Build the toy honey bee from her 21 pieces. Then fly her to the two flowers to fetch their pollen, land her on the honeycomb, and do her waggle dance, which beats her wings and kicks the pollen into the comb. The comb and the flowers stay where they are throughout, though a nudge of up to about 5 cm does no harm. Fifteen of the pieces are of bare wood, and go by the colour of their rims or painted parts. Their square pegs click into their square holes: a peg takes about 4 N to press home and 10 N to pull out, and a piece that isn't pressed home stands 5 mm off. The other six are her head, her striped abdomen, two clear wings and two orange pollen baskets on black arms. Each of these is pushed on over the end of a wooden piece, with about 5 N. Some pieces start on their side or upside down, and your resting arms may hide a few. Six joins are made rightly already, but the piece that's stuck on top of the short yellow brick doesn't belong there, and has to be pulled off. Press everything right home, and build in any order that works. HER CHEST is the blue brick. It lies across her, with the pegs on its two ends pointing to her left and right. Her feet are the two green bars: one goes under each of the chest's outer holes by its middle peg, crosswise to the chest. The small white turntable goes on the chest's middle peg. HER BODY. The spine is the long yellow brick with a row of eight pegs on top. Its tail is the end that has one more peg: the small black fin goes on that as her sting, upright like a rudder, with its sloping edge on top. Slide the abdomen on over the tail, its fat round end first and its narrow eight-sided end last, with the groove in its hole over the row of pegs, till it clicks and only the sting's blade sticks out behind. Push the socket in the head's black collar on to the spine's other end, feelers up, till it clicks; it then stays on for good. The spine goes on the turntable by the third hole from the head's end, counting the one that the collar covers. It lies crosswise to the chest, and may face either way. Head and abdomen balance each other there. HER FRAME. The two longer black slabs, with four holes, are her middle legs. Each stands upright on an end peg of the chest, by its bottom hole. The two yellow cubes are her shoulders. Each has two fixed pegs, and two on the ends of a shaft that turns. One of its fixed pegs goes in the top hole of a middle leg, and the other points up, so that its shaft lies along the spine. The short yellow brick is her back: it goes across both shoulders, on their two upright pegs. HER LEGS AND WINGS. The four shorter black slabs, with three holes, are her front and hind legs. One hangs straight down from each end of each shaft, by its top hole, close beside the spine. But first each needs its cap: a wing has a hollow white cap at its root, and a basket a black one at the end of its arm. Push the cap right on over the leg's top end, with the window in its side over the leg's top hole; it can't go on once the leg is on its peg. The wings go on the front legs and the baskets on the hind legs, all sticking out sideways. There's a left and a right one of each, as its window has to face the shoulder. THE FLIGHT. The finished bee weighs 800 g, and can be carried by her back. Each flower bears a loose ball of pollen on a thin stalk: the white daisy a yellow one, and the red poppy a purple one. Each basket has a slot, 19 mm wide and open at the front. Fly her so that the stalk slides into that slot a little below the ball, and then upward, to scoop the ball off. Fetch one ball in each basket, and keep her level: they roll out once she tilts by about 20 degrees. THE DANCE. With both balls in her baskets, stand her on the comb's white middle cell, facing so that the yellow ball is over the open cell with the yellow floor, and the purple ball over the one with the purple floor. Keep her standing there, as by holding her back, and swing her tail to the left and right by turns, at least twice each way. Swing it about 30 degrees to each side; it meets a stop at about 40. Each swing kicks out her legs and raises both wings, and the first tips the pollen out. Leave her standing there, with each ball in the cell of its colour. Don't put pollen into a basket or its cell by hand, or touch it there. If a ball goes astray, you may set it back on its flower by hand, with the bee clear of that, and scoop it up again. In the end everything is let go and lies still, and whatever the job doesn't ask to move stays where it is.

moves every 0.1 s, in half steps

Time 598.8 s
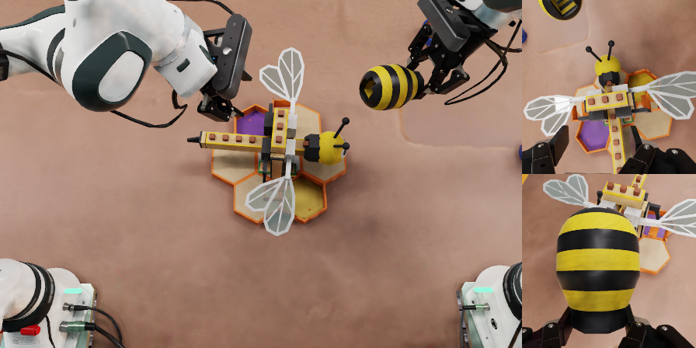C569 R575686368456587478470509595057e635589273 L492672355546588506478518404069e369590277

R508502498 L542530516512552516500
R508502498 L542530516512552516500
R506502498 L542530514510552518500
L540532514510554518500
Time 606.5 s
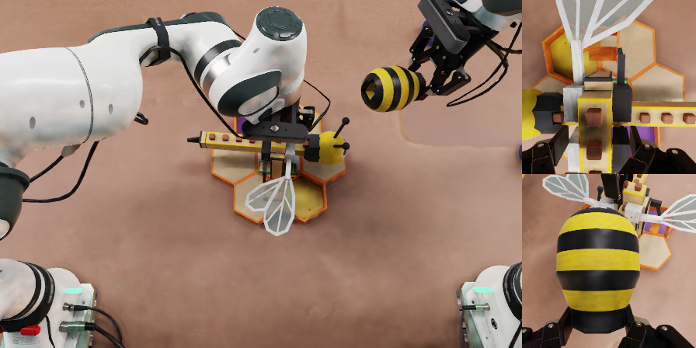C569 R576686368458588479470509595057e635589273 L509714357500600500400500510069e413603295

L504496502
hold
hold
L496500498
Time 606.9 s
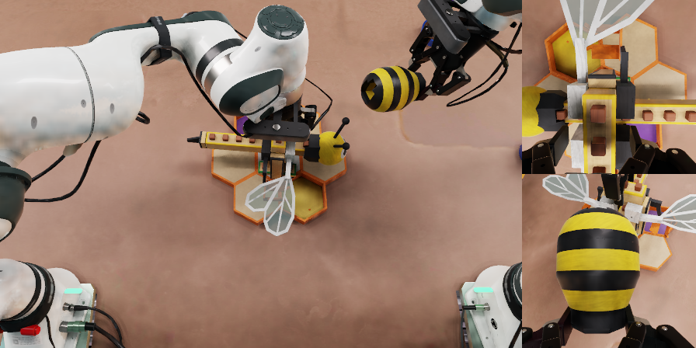C569 R576686368458588479470509595057e635589273 L510714358501600500400501510069e413603296

L496500498
L496500498
hold
L498498500500500500460
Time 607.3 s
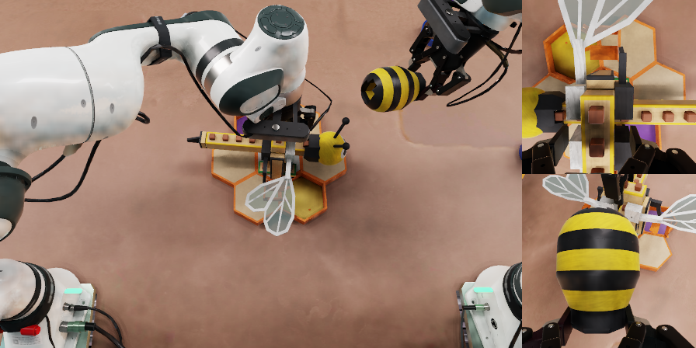C569 R576686368458588479470509595057e635589273 L509714357500600500401500510068e413603296

L498498500500500500460
L498498500500500500460
L498498500500500500460
L498498500500500500466
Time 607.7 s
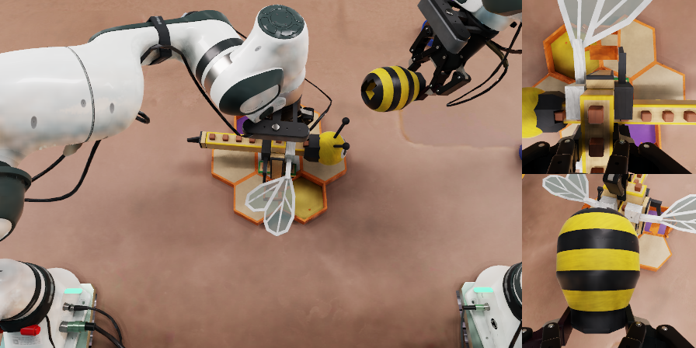C569 R576686368458588479470509595057e635589273 L509714357500600500401500510032e413603296

L498500500500500500468
L498500500500500500468
L498500500500500500468
hold
L498500500
L498500500
hold
L498500500
L500500500
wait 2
L500480500500496500490
L500462500500492500490
L500460500500476500490
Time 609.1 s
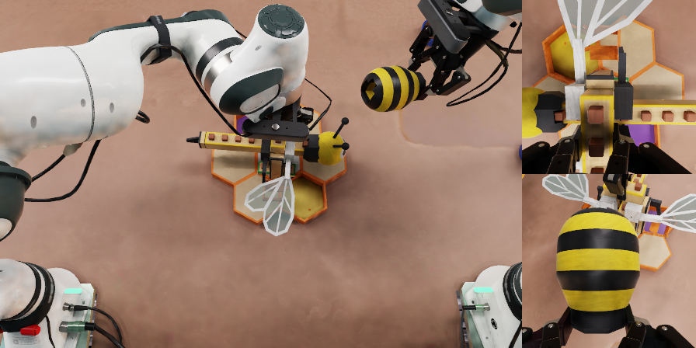C569 R576686368458588479470509595057e635589273 L509714357499600499400499509032e413603296

L502458500500462500490
L508460502502450498490
L510462502504446496490
L510464500504442496490
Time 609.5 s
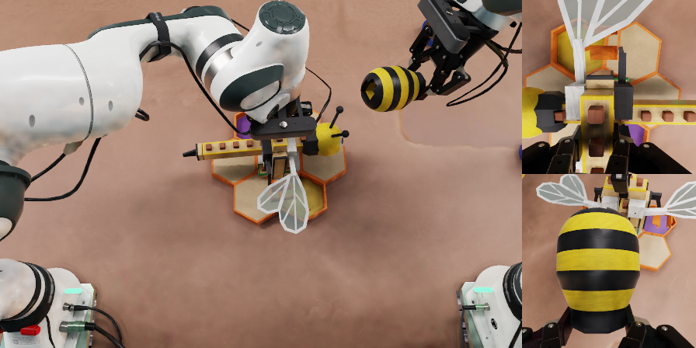C569 R576686368458588479470509595057e635589273 L508713358498600498401498488032e413603296

L510466498504442496490
L512466496504442496490
L512466496504442496490
L512466496504440496490
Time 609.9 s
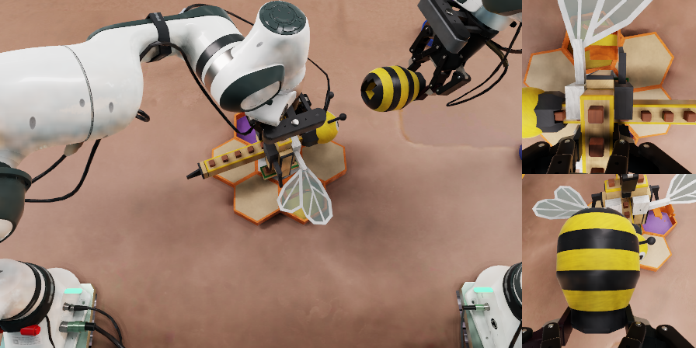C569 R576686368458588479470509595057e635589273 L508713358498600499408498461032e413603295

L512466496504440496490
L512468496504440496490
L512468496502440496490
L512468494502440496490
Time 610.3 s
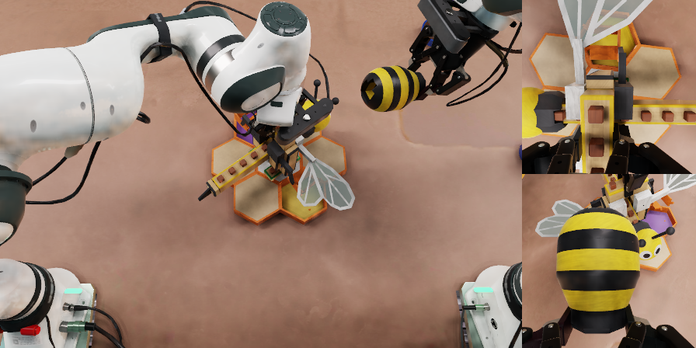C569 R576686368458588479470509595057e635589273 L507712358498600499422498437032e414603295

L512470494502440496490
L514470494502440496490
L516470494502440496490
L516470494502440496490
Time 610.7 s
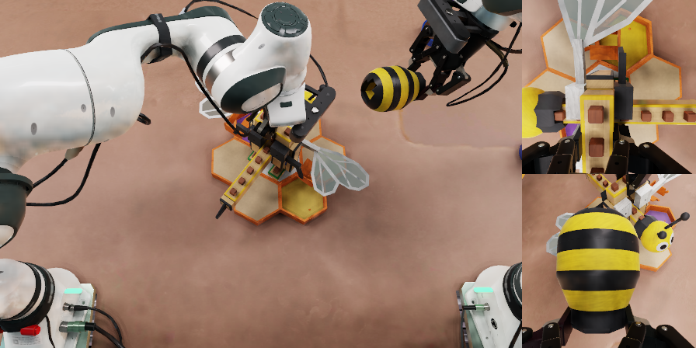C569 R576686368458588479470509595057e635589273 L507712358497600500443498418032e414603294

L518472494502440494490
L518472494502440494490
L518472496502440494490
L518476494500442494490
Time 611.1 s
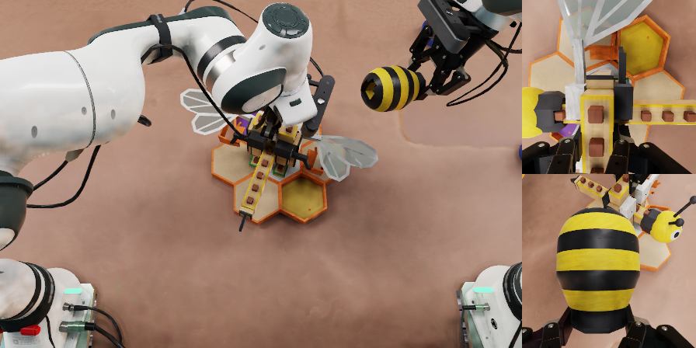C569 R576686368458588479470509595057e635589273 L507712358497600500465499406032e414603293

L520478494500446494490
L520488494500460494490
L522494492500472494490
L522496492500480494490
